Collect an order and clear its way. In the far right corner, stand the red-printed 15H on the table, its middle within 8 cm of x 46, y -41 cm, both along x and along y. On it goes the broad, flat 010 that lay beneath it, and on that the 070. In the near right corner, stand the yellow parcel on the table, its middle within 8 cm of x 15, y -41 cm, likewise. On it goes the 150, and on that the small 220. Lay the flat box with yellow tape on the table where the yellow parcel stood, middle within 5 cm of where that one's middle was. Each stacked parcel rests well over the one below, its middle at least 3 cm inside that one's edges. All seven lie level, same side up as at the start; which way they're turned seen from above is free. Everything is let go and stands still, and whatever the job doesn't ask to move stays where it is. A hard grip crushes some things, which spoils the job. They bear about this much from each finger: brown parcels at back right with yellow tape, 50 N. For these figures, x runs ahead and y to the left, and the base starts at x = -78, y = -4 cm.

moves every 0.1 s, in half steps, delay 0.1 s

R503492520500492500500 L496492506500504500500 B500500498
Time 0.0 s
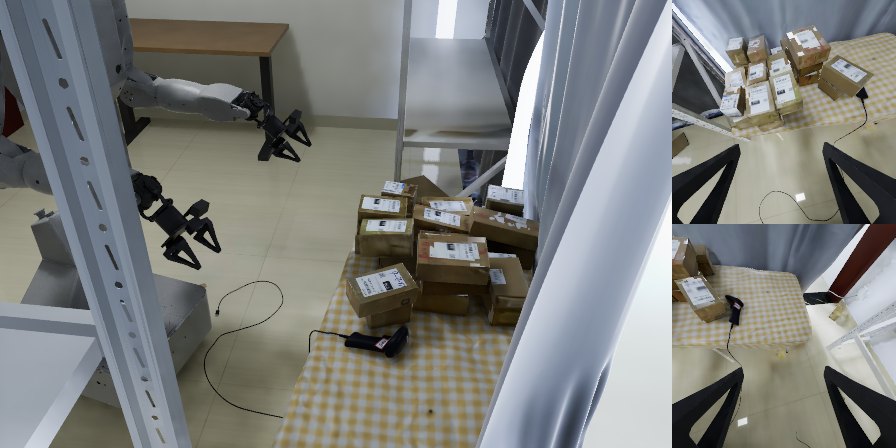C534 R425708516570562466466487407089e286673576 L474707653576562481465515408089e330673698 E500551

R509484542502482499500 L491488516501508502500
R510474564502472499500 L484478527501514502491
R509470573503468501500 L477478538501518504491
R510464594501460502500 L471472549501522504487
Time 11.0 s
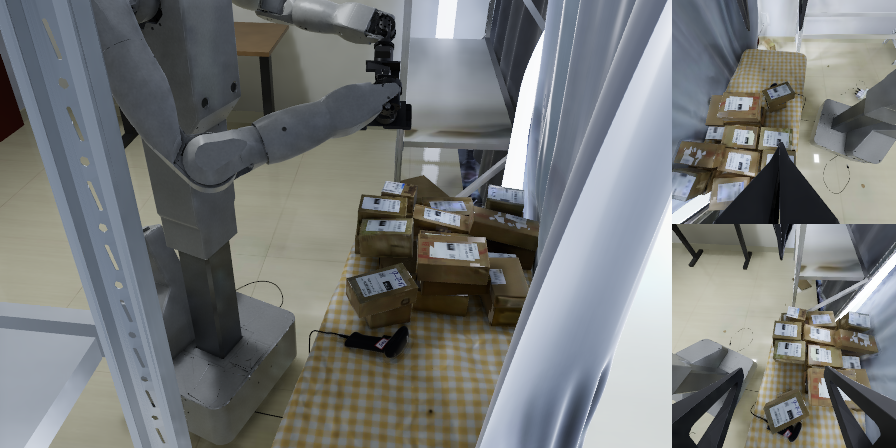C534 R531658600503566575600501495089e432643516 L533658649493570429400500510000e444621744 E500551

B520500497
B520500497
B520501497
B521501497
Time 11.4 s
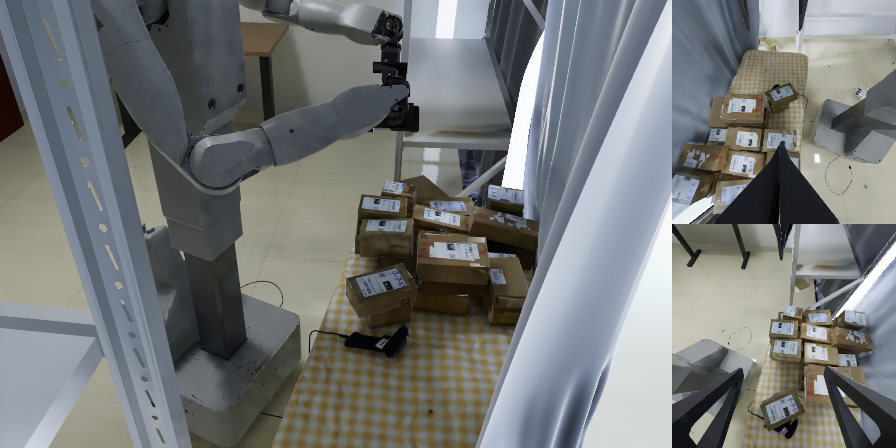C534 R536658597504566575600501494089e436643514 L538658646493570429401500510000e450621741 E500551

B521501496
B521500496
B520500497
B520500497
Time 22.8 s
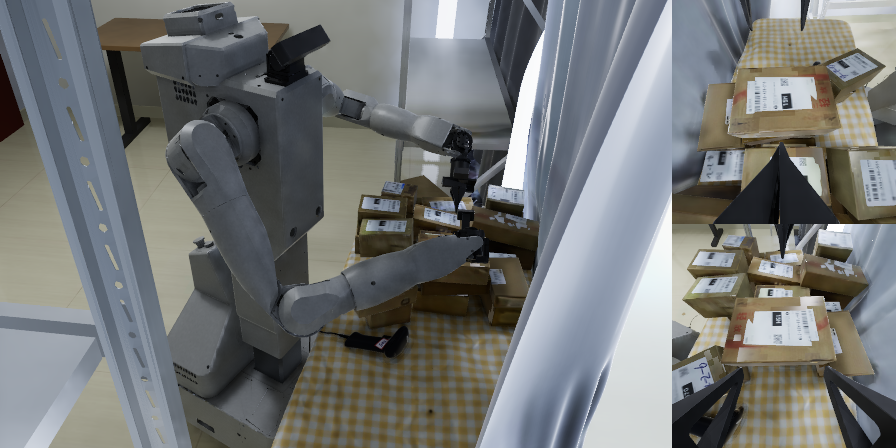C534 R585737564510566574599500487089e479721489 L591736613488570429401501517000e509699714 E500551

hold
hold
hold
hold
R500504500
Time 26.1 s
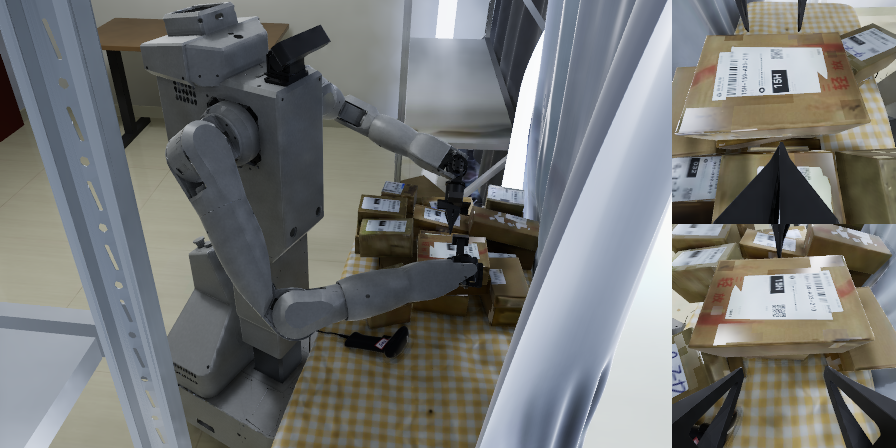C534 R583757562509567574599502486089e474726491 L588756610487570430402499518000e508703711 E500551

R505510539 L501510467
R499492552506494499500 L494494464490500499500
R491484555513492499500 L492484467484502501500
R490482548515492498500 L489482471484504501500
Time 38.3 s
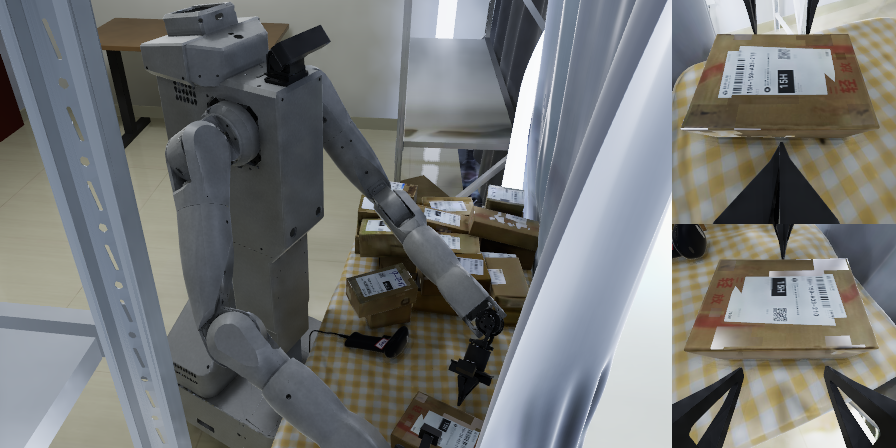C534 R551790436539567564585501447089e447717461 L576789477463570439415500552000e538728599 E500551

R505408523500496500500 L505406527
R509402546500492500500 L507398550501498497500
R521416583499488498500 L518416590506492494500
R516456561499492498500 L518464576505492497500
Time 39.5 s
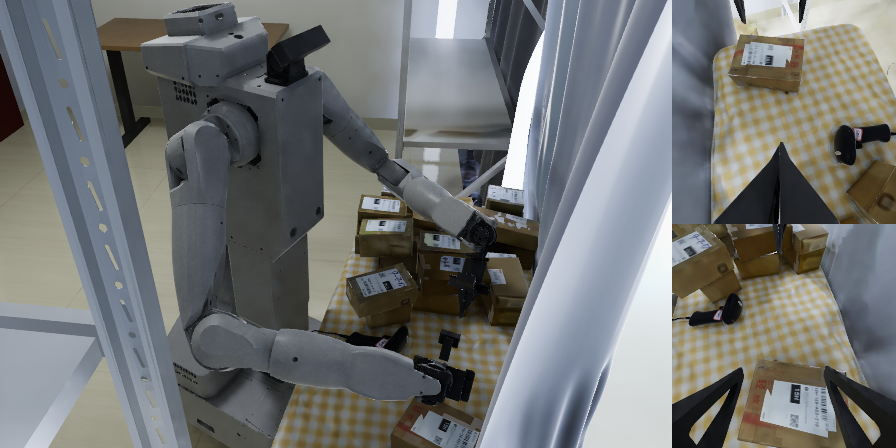C534 R563756475527567569592501462089e443717460 L580753520474578443410501543000e544727645 E500551

R548492646501482497500 L523504648513488494500
R546498643502482499500 L514512644512490497500
R547500640502482499500 L509514643512490497500
R547498640502484499500 L512510641512488497500e478446620
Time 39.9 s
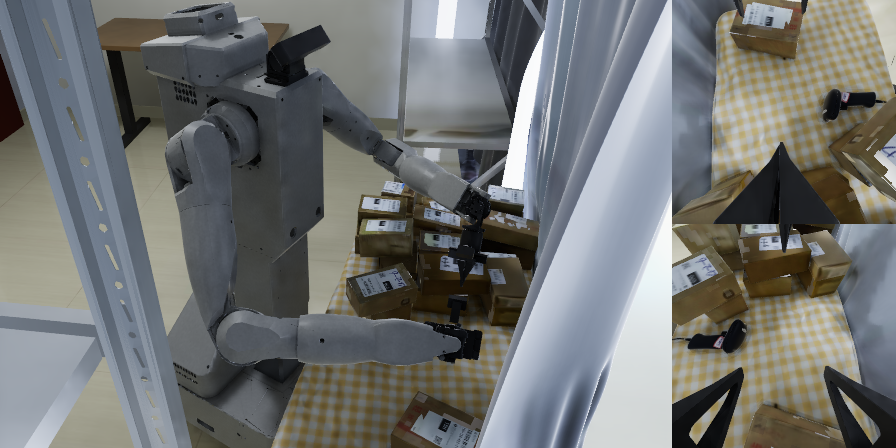C534 R572755503519567572596501473089e453720467 L585752547481583448406501535000e541720668 E500551

R547498640502484499500 L512512641515488498500e478438617
R545500641502484499500 L512512645515490498500
R545504641502484499500 L515512646514490496500
R545504641502484499500 L511516644513490499500
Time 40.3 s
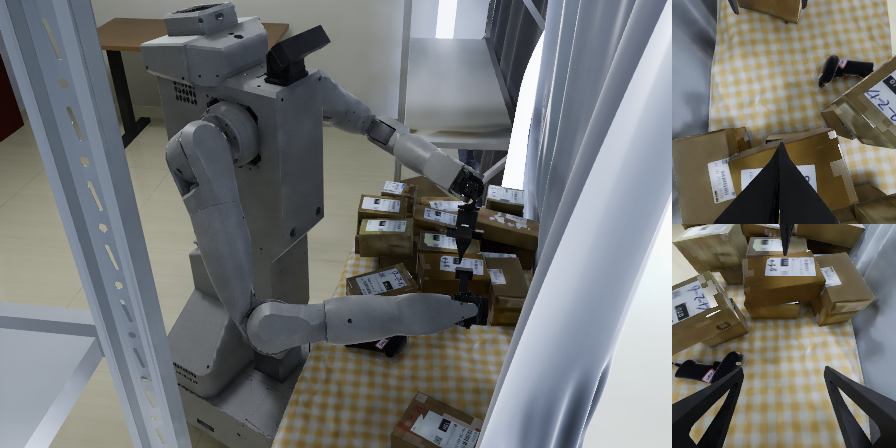C534 R580756529512567574599501484089e466722478 L589752573488587453404501527000e537709688 E500551

R543504634502484499500 L507518641513490499500e464422598
R541502630502484499500 L508518646513490499500e462414594
R536502607501486497500 L509516636513492499500e467416584
R530502590501488497500 L506516628513492499500e469418576
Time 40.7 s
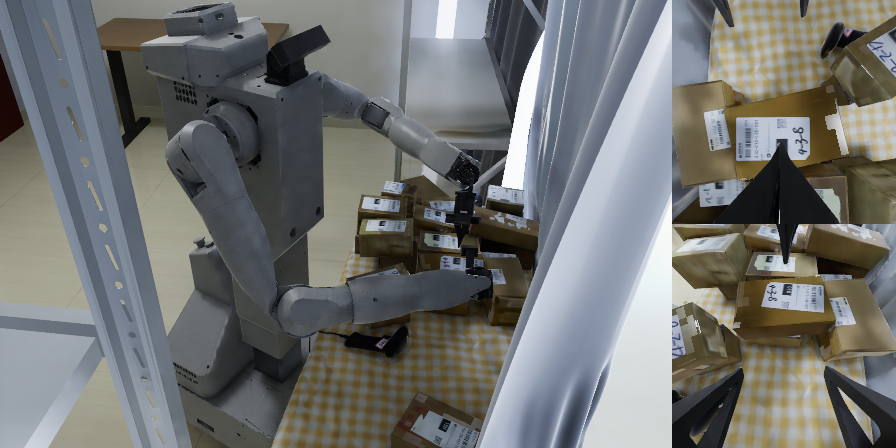C534 R588757554504566575600502493089e479723491 L591753592491590457402501521000e532699702 E500551

R520500563501492497500 L504514608512494500500e472430562
R514502541501494497500 L501512589510494501500e477442550
R507504519 L498512562507496500500e485460533
R503504505 L493512535e491478520
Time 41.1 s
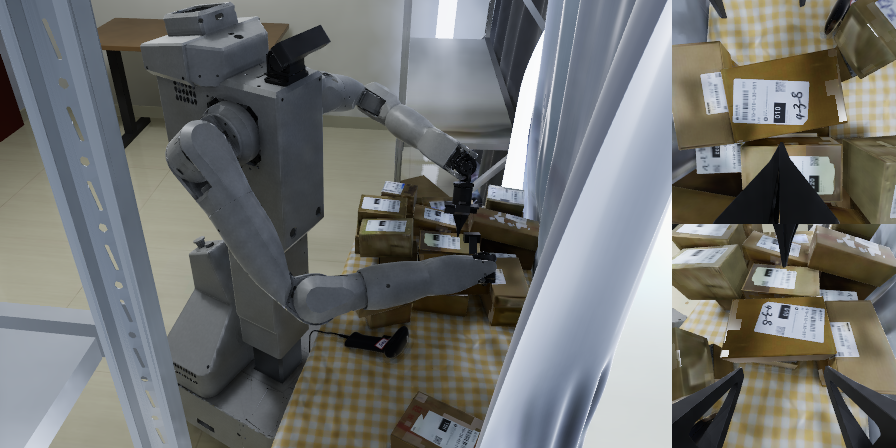C534 R591757566501566575600502497089e486721499 L593753606494592461401501517000e528690710 E500551

L490512511
L493504497
hold
hold
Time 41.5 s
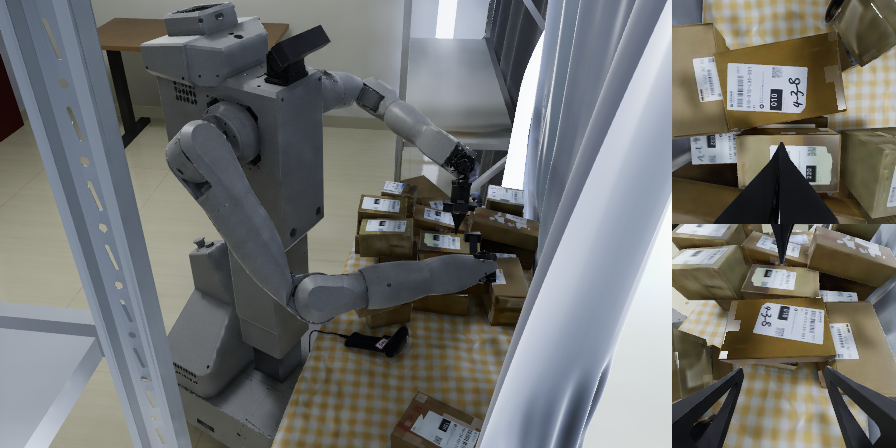C534 R592757567501566575600501498089e486721499 L593754610494593463401500517000e527687712 E500551

R500504500
R500504500
R500504500
R500504500
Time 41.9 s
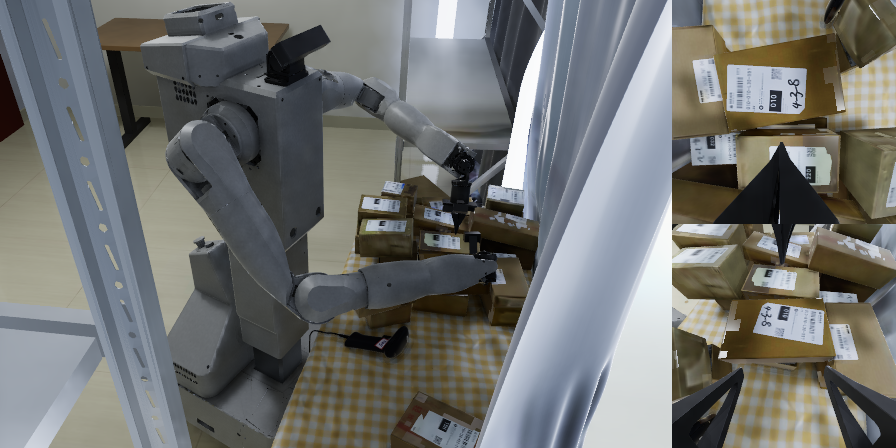C534 R592757567501566575600501499089e486721499 L592754610494592462401500517000e527687712 E500551

R500504500
hold
L500504500
L500504500
L500504500
L500504500
L501504502
L501504502
L498506501
L500504500
L500504500
L500504500
L500504500
R500504500 L500504500
L500504500
R501504502 L500504500
R503504505498498501500 L501504497
R506512506 L501512497
R508518505498498501500 L502518496
R506530506 L501532497
R502542503 L501544497
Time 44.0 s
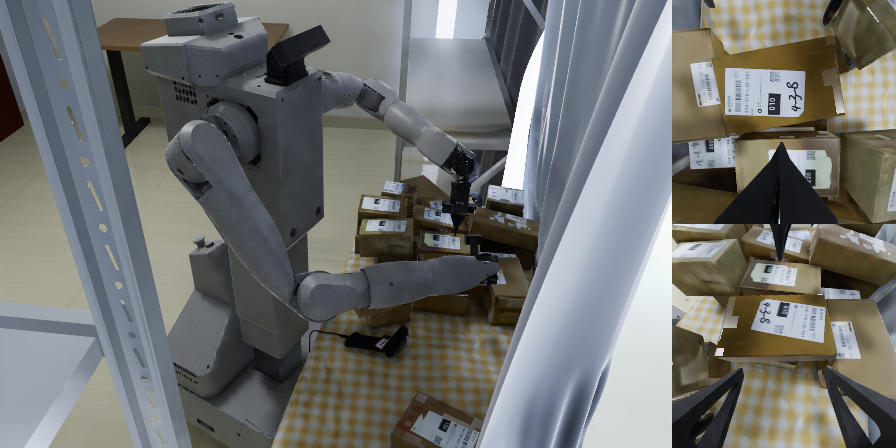C534 R592759567499567574600501500089e487721500 L592755608493592462402500518000e527688711 E500551

R501552502 L502554499
R498558501 L502558499
R498560504 L503552498
R499554506 L503548498
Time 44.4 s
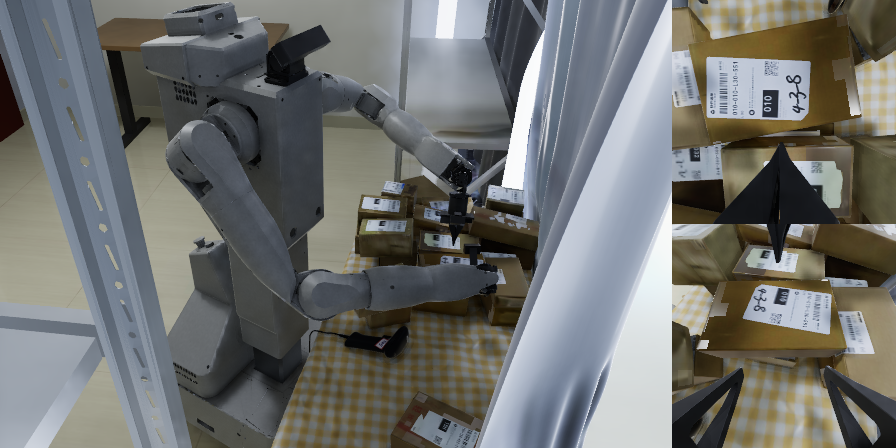C534 R593768566500567574600501500089e488722503 L591765608493592462402500518000e526693709 E500551

R500540504 L503536498
R500528504 L503528498
R500514519 L502524492
R500508535 L502524485
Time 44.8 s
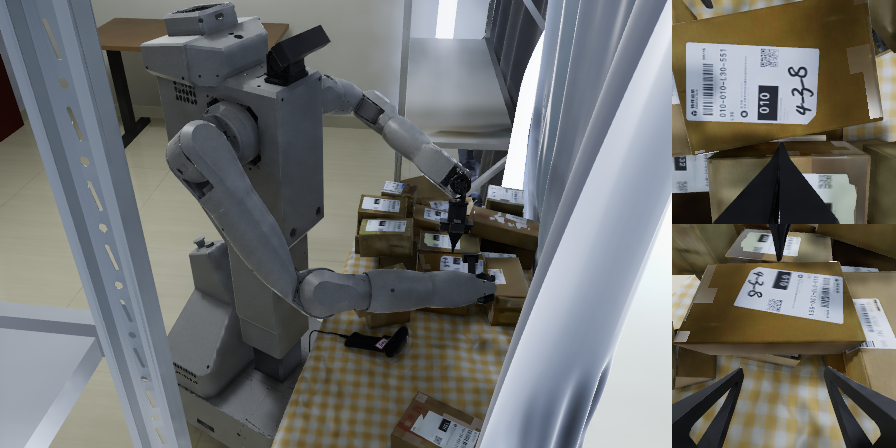C534 R593775567499567574600501500089e488722505 L592771608493592462402500518000e525697707 E500551

R497496549507498500500 L498510473492502503500
R493486554512496500500 L493496466485504502500
R494482548514496500500 L492490465485506502500
R491478555516494499500e507502512 L491488463484506501500
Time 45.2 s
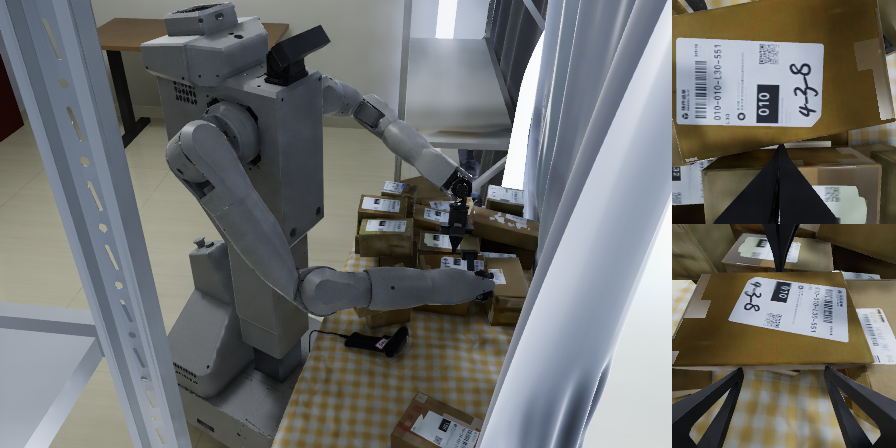C534 R593775571500566575600501500089e488723507 L592774607492591460402500518000e525700706 E500551

R490464553514494500500e507500503 L492474465487504501500
R491448550512494500500 L491460466488504500500
R487424548512492500500 L488434465488502500500
R484404547512492500500 L487416468490504499500
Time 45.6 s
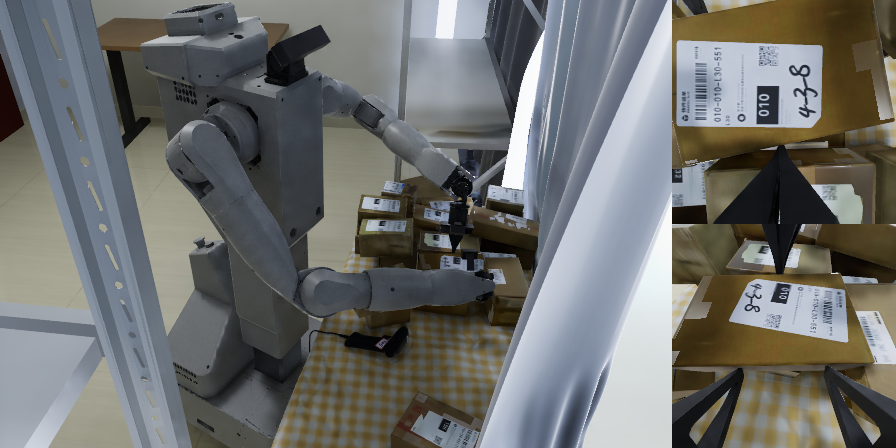C534 R593772571499564576600501500089e488723505 L591771606491591459402499519000e525699706 E500551

R482398547512494500500 L487408471490504499500
R480400548510494501500 L483410473492504498500
R480420548510492501500 L484432474492504498500
R480436548510492501500 L483448476490506499500
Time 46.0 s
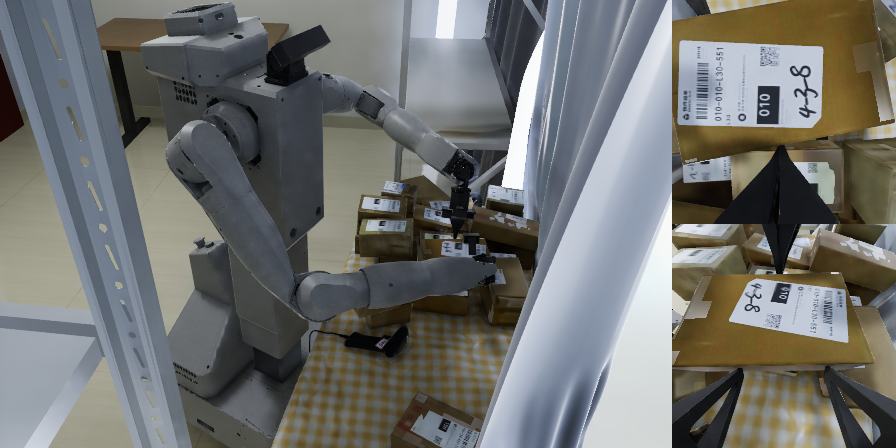C534 R592758570500564577600500500089e487721500 L591756605492591459402500519000e527692709 E500551

R483456548511492503500 L487470475491504501500
R484470550511492503500 L488482477491504501500
R487476551510494501500 L492486476491504501500
R487476551510494501500 L491488477491504501500
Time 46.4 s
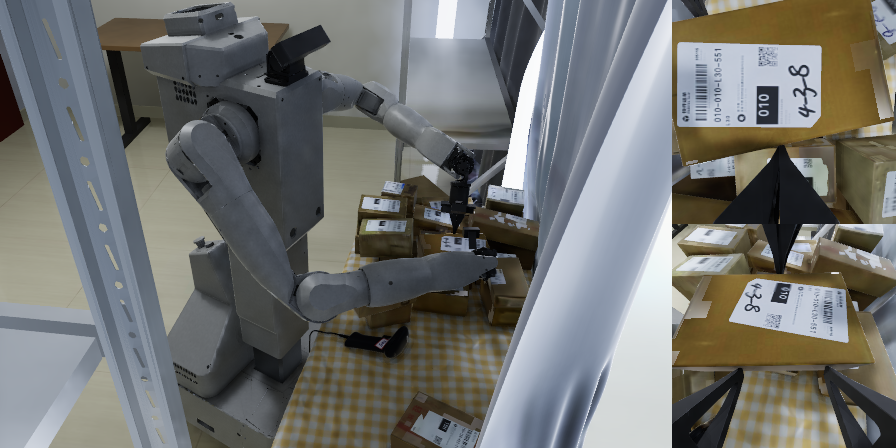C534 R591754570499565576600501500089e487720499 L590753605491591459402500519000e527690710 E500551

R488476552510494501500 L492488476493504500500
R488476552510494501500 L494488478492502498500
R487476551511494503500 L494486478490502499500
R488476552511494503500 L492488479491504501500
R487478551510494501500 L492488476491504501500
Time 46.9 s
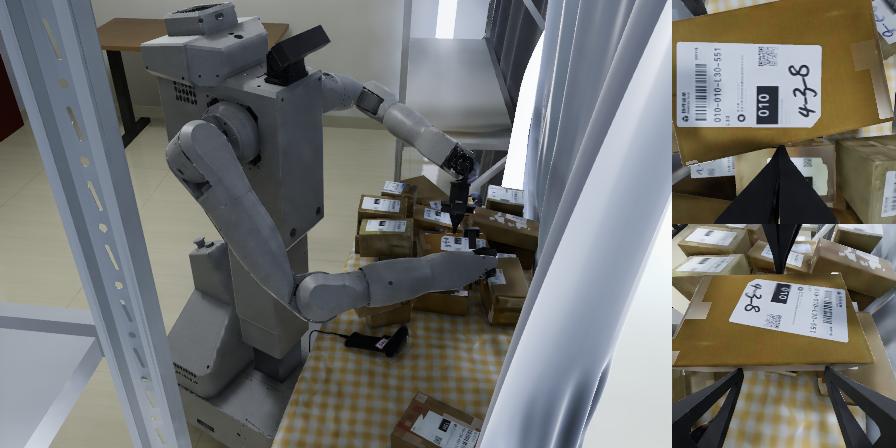C534 R591754570499564576600500500089e487720499 L590752605491591459402500519000e527690710 E500551

R487478551510494501500 L492488476490504499500
R487478551510494501500 L494488478490504499500
R487478551510494501500 L494488478493502500500
R487478551510494501500 L492488476493502500500
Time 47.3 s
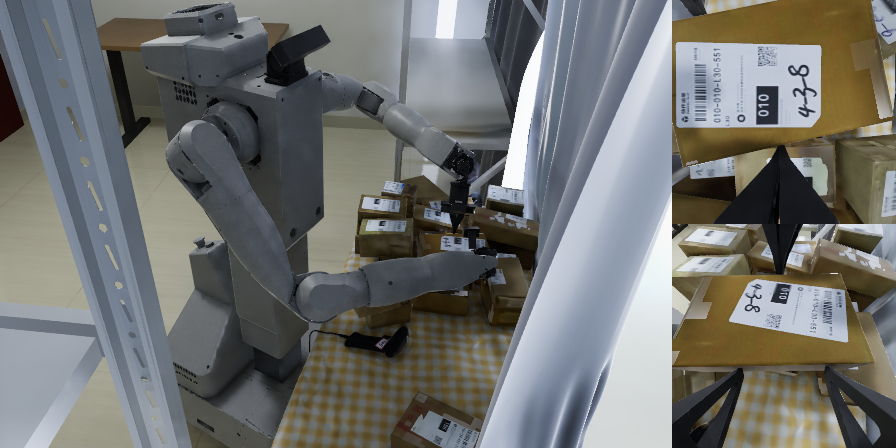C534 R591754570499564576600500500089e487720499 L590753605491591459402499520000e527690710 E500551

R487478551510494501500 L494488475490504499500
R487480551511494503500 L492488476490504499500
R487480551511494503500 L492488476490504499500
R487476543511494503500 L493486469488504500500
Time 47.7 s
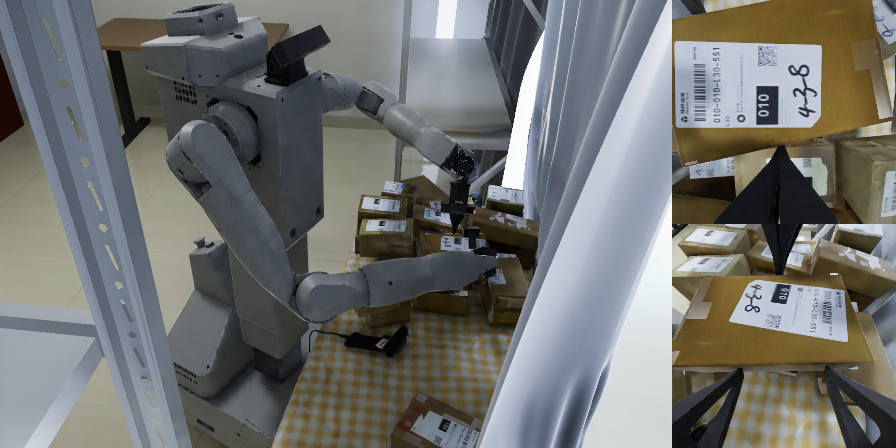C534 R591754570500564576600500500089e487720498 L590753605491591459402499519000e527690710 E500551

R489474535510496501500 L493484462484504501500
R487472517510498501500 L497478445478506502500
R488468503510500501500 L497476431473506505500
R489466486511502503500 L503468414470506505500
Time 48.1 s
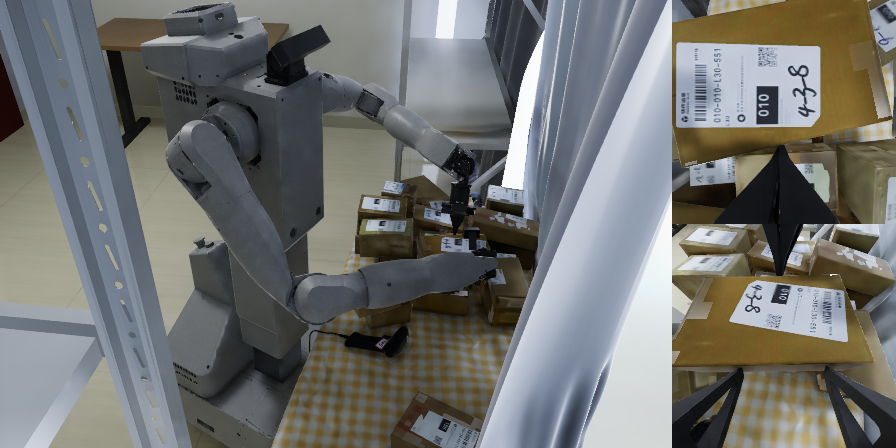C534 R591753566501564577600500499089e486720496 L590752601490589455402499521000e527693709 E500551

R489466474511502503500 L503466402470508504500
R490466464508504502500 L503462395472508503500
R492466460507506500500 L504458389473508502500
R492466453508506502500 L503458387475510501500
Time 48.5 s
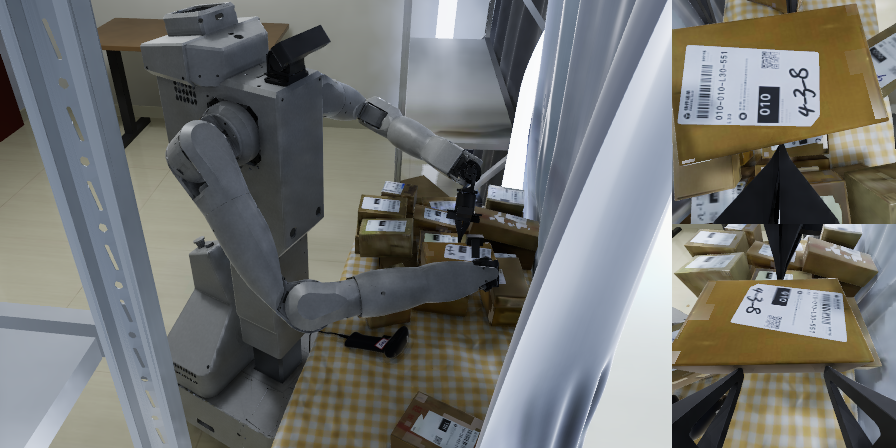C534 R590749553504564577600500494089e482720490 L591750588485582445403499524000e530701701 E500551

R492476486508502502500 L501466417480508503500
R491476482507502500500 L499468414480508503500
R489476467507504500500 L493474398483510503500
R486476443508508502500 L492474373484510501500
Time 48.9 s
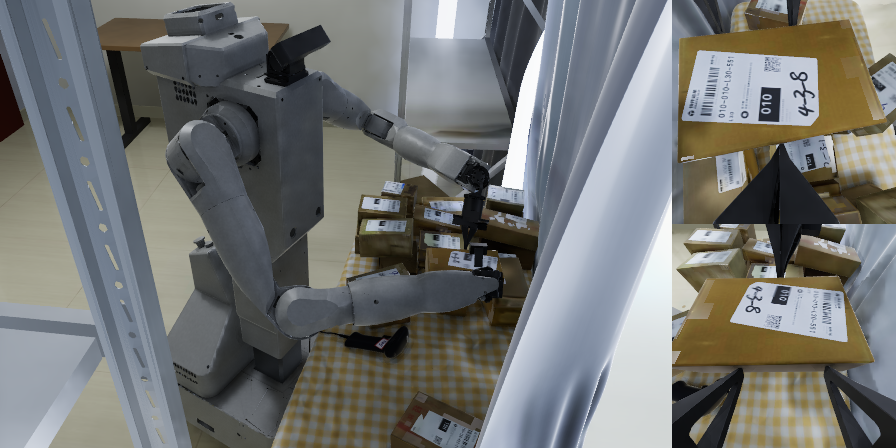C534 R590747540509564576599500489089e478718483 L593747575482578440404499528000e535709691 E500551

R481482432510510501500 L486474367487512501500
R486488473507504500500 L487474402489510502500
R485492472507504500500 L483476400490510504500
R480494449509506499500 L475488379492512502500
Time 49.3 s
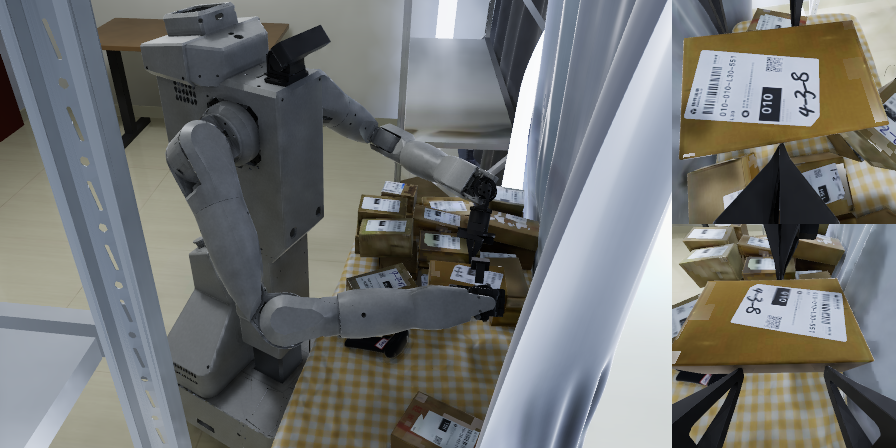C534 R587745523514564576598501481089e471717475 L592746557478577439405499533000e541716676 E500551

R471496419509510499500 L469492347489514502500
R463506410508512498500e443498453 L456494337488516503500
R461516414508512498500 L453498339489516505500
R460522416508510498500 L449502344490516504500
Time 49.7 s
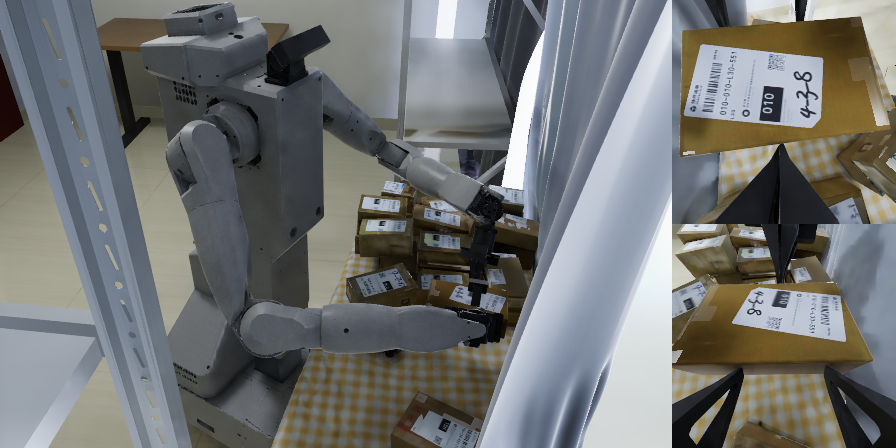C534 R582747502521563575596501472089e462716467 L590749536475577441407499538000e546721658 E500551

R461524418508510498500 L444504344490516504500
R462526420508512498500 L441504343490516504500
R463526417508512498500 L439504343489516505500
R465526416508512498500 L435504340489516505500
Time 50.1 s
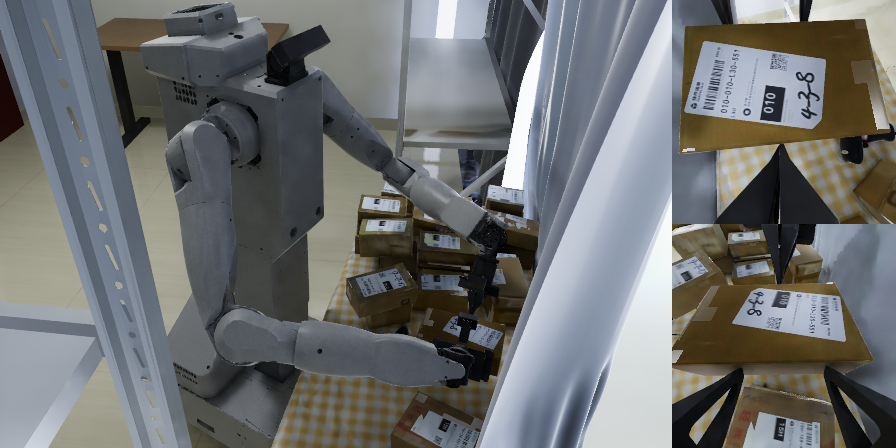C534 R573753479529563572593500463089e451715461 L585755512471577443410499544000e548725637 E500551

R466526418507512496500 L433502342489516505500
R470532420507512496500 L433508342490518506500
R472538421507512496500 L432512343490518506500
R480546437507512496500 L434520358489514505500
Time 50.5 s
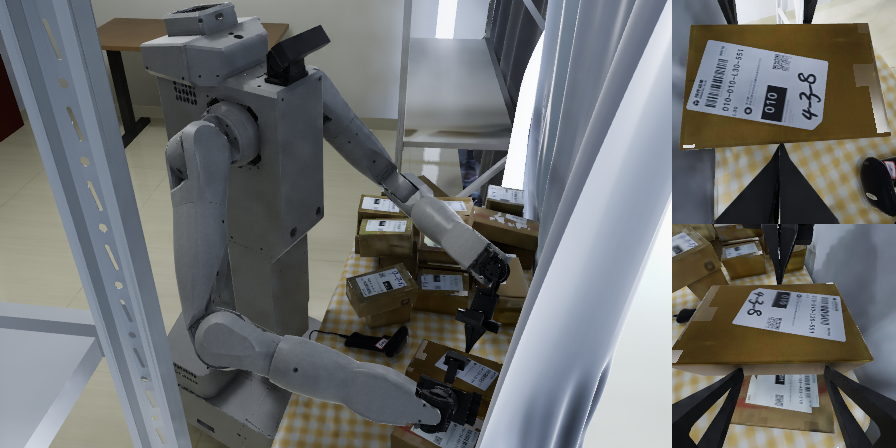C534 R564760457536563569589500454089e444714457 L579762488467576444413499550000e547725615 E500551

R487548452507510496500 L436522373489512505500
R500550481507504496500 L441524405490512506500
R511550503507502496500 L449524425491510505500
R520536525506500494500 L459512448491508505500
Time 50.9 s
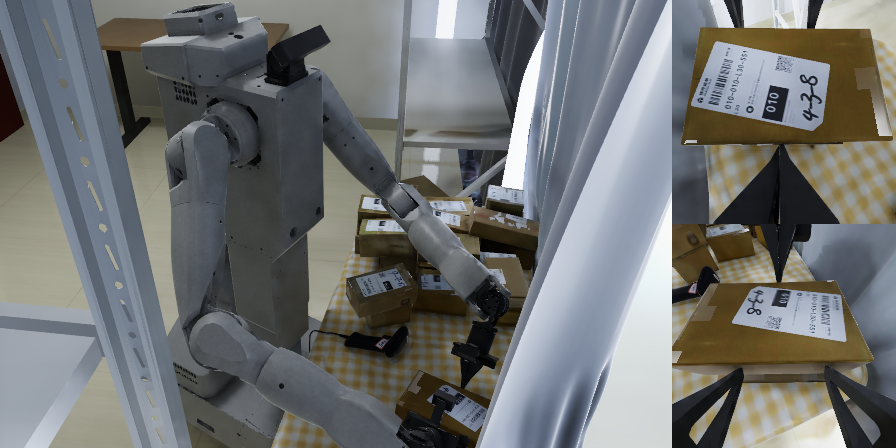C534 R557771441541563566585500447089e442713456 L574772471465575445415500553000e543724598 E500551

R528522537507498493500 L461504460491506505500
R519510531505496497500 L474498476495504503500
R508510521500496500500 L483500487500502500500
R512502523 L482498486
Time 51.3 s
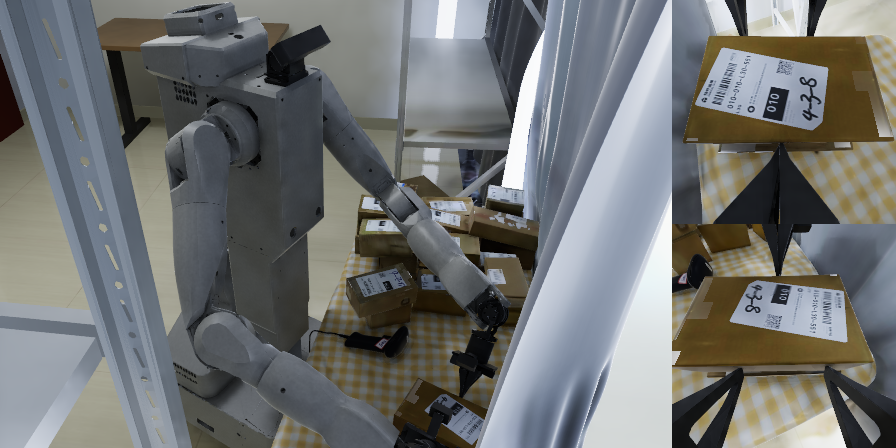C534 R557777440541564565584501446089e443715458 L574776470464576445416499554000e542724594 E500551

R513496525 L482496486
R515492524 L482494486
R515492524 L482494486
R515492524 L482494486
R515492524 L482494486
R515492524 L483494484
R515492524 L483494484
R499498503500498500500 L503502505501500497500
R485504479496500505500 L524510523506496494500
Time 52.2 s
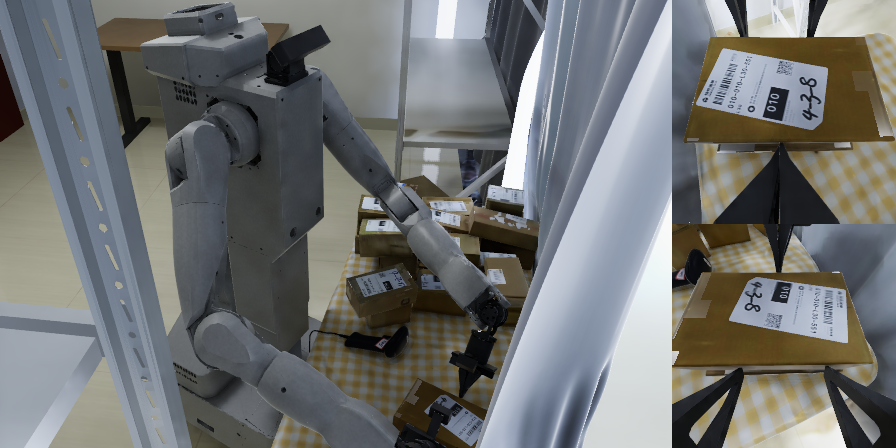C534 R556778440541565564584500446089e443714458 L574776470465576446416499554000e542724595 E500551

R483486473 L527492528504498495500
R488466472 L522476528
R490438480 L516446523
R497416492 L510420513
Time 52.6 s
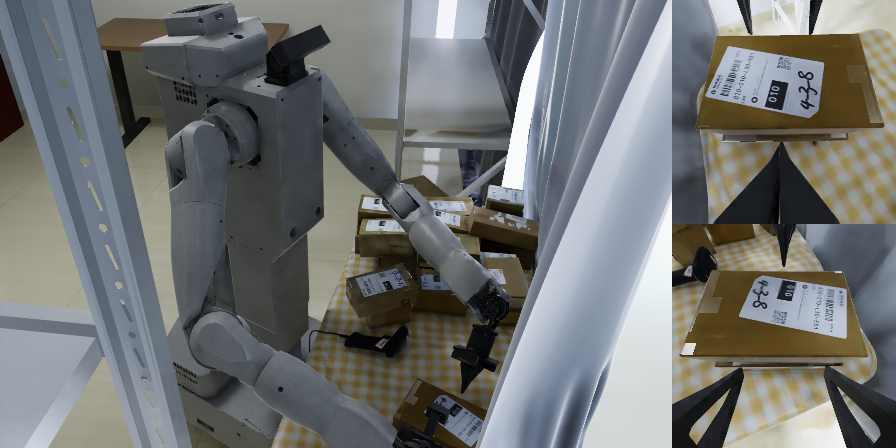C534 R554774438538567564585501448089e441713456 L576773474466578447415500553000e544723598 E500551

R497408530500492500500 L490408537504506491500
R493414561500484500500 L475410570505512485500
R489438592502478499500 L462442613509516480500
R486462610503474501500 L458472637512516478500
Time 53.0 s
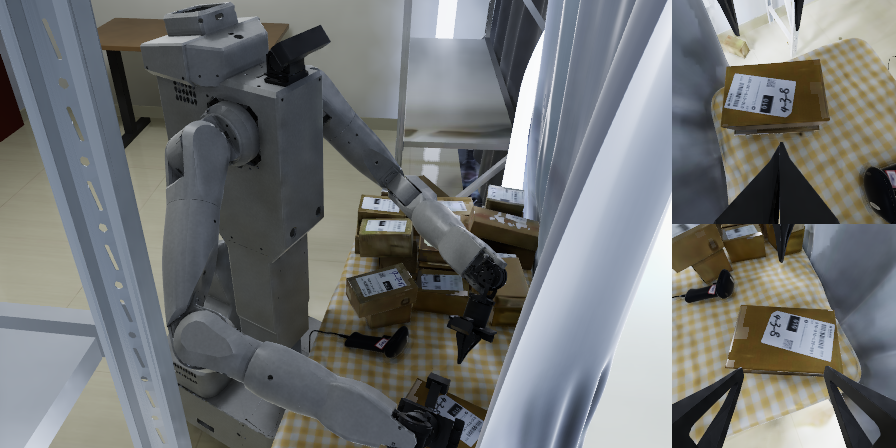C534 R553756444535567566589499454089e435709451 L571753481468580449419505558000e550722609 E500551

R480484623504472502500 L447494650514518477500
R482486626504472502500 L440494655513520475500e517490645
R484488625504472502500 L439490656510522475500e512482648
R486492629504472502500e507506503 L435494660509522473500e507474651
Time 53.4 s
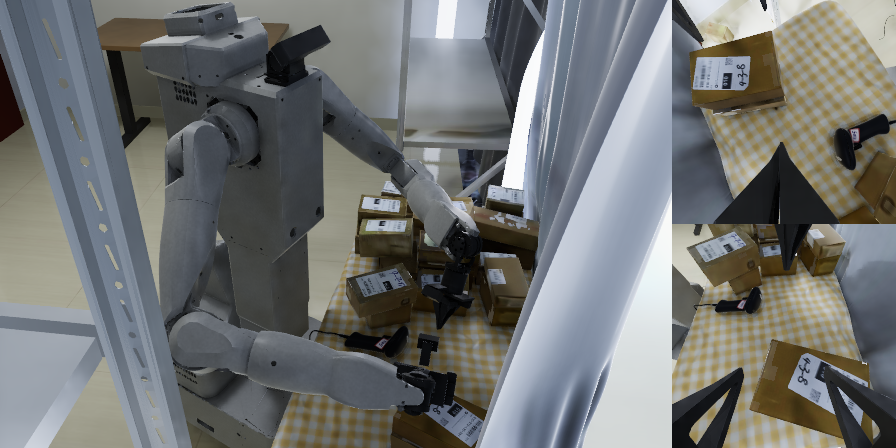C534 R549751467521566573596500473089e433710452 L562750505475587459427511568000e553720632 E500551

R487498635504472502495e512506504 L432502667510522470500e498468656
R486498633503472501495 L424510674510522470500e490462662
R490494631502472499500 L420510679509522469500e482454669
R488496639503470501500 L418510683508524467500e475442673
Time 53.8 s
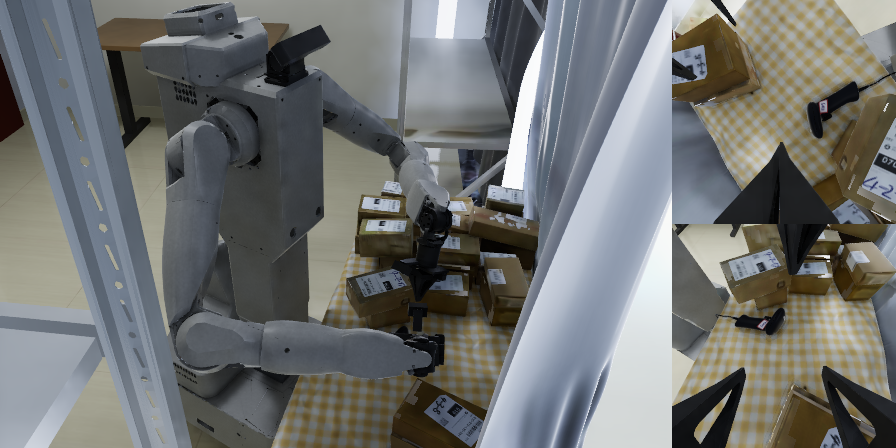C534 R546751493504564577600501494084e435712454 L552748529484592464438519576000e553715654 E500551

R485506646504470502500 L416514686507524465500e467428678
R485510650504468502500e550516523 L411518694507526465500e458412686
R485510643503470501500e553510521 L411520694505526466500e451398686
R490504631502472499500 L407522696504526465500e443380686
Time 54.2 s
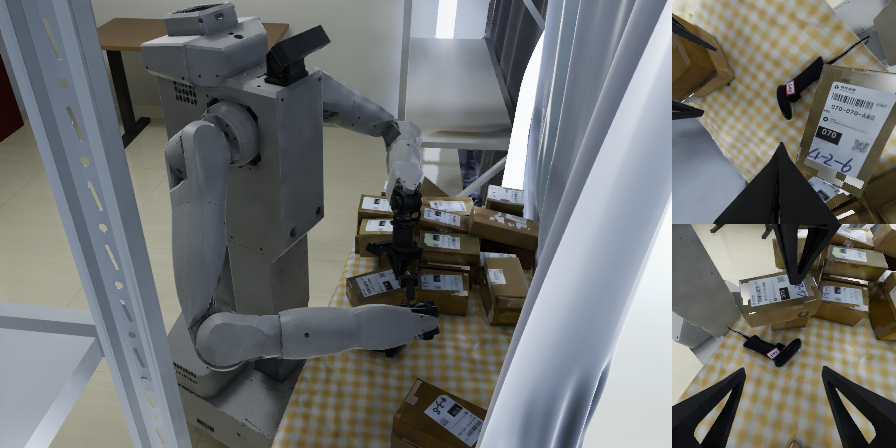C534 R541754522486563577599502516084e443716459 L542750551496594467450526582000e549707676 E500551

R500498606502478496500 L412520684503524467500e444376671
R497504594502482499500 L415518670501522471500e443372655
R494508567501488502495e537496507 L429514643501518476500e453386626
R496506547501490502495e531488497 L441512617501514483500e462400599
